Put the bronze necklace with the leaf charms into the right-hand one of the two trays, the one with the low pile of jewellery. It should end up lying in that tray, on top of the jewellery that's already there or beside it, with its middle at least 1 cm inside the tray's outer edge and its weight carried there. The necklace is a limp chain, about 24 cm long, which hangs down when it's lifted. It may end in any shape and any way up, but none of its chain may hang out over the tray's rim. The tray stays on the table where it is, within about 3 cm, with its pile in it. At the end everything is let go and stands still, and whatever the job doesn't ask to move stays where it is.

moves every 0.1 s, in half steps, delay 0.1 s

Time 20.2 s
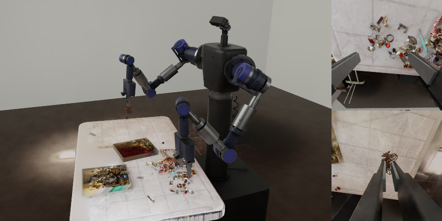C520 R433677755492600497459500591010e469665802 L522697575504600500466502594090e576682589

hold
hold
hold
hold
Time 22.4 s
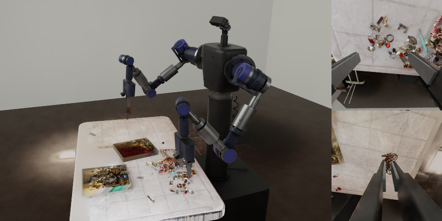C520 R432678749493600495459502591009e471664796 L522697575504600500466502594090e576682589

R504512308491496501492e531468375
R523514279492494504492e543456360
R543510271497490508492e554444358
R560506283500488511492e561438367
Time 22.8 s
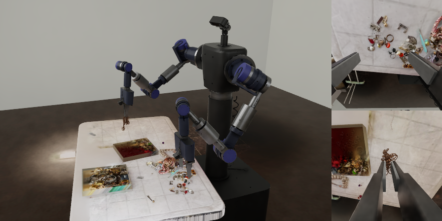C520 R437682698490599491455504589009e480655769 L522697575504600500466502594090e576682589

R566500313501488515492e564440389
R560500360501488515492e555454420
R543498418501492509492e536472454
R519500471e515490482
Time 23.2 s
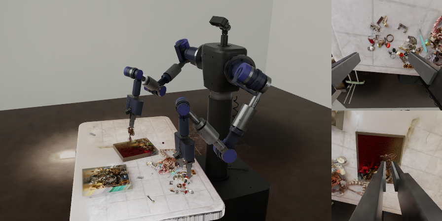C520 R448682674482598490449499586009e488647753 L522697575504600500466502594090e576682589

R504500495
hold
hold
hold
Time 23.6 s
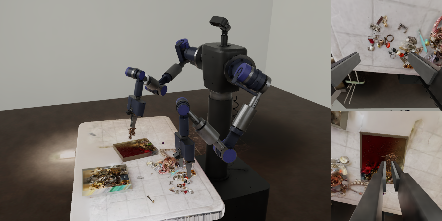C520 R448682673482598491449499586009e490646752 L522697575504600500466502594090e576682589

hold
hold
R500512500
R501524503
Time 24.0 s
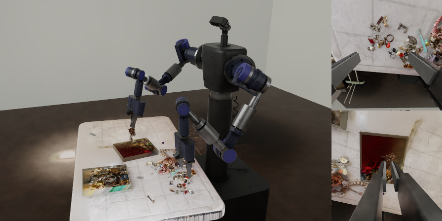C520 R448682673482598490449499586009e490646752 L522697575504600500466502594090e576682589

R503526503
R503526503
R504526501
R502526501
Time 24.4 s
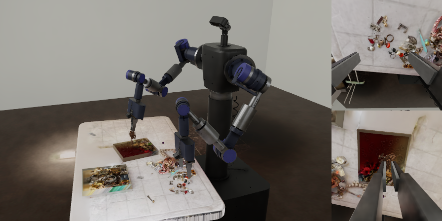C520 R449688673482598490449499586009e491649753 L522697575504600500466502594090e576682589

R502526501e495516515
R504528501e494516517
R504526501
R503526497
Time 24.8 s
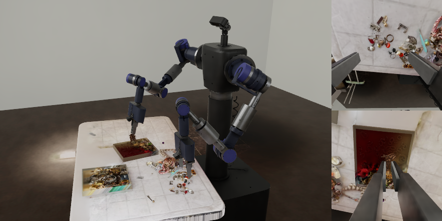C520 R449693673482598490449499586009e491651755 L522697575504600500466502594090e576682589

R504528495
R504524495
R505522491
R509524488
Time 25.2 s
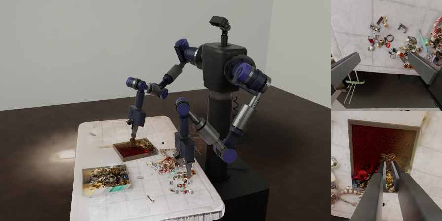C520 R449699672482598490449499586009e492653756 L522697575504600500466502594090e576682589

R509522488e499506504
R509520488e497502503
R510520484
R509518486
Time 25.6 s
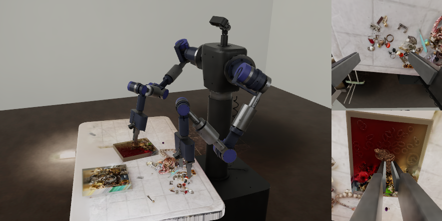C520 R451704670482598491449499586009e493653755 L522697575504600500466502594090e576682589

R510518484
R511520483
R510518484
R506512489498500499536
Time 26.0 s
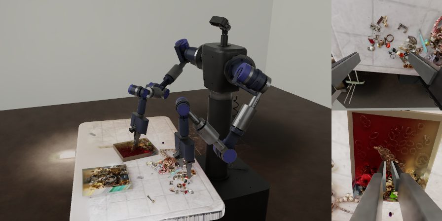C520 R453708666482598490449499586009e494652754 L522697575504600500466502594090e576682589

R505508493498500499536
R503484497500500500521
R504466501
R507436505e482484498
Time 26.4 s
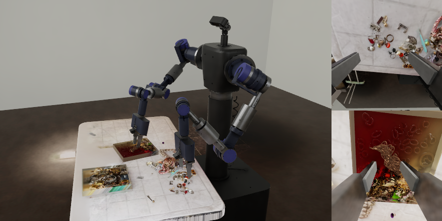C520 R454706666482598490449499586044e494651753 L522697575504600500466502594090e576682589

R509410505e477476494
R508404503
R507408505
R503448503
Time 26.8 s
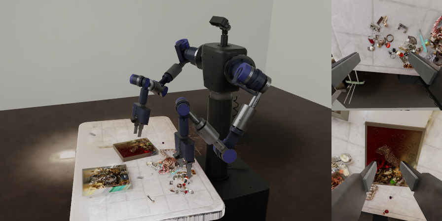C520 R456685667482598490449499586044e491646751 L522697575504600500466502594090e576682589

R500486500
hold
hold
hold
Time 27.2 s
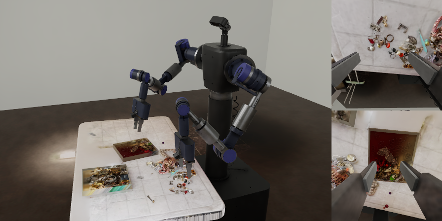C520 R456684666482598490449500586044e490644750 L522697575504600500466502594090e576682589

hold
hold
hold
hold
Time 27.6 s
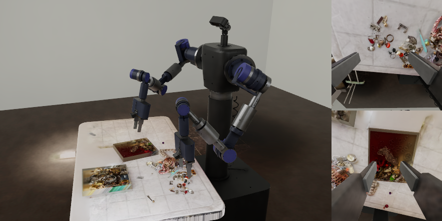C520 R456684666482598490449500586044e490644750 L522697575504600500466502594090e576682589

hold
hold
hold
hold
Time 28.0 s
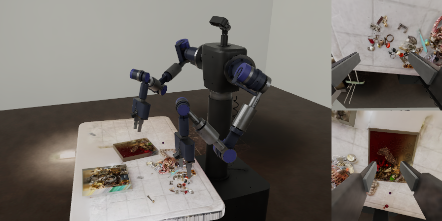C520 R456684666482598490449500586044e490644750 L522697575504600500466502594090e576682589

hold
hold
hold
hold
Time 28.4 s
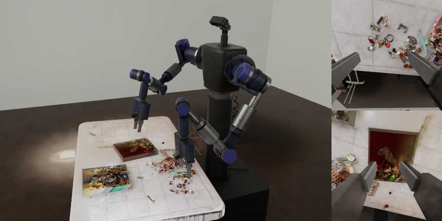C520 R456684666482598490449500586044e490644750 L522697575504600500466502594090e576682589

done
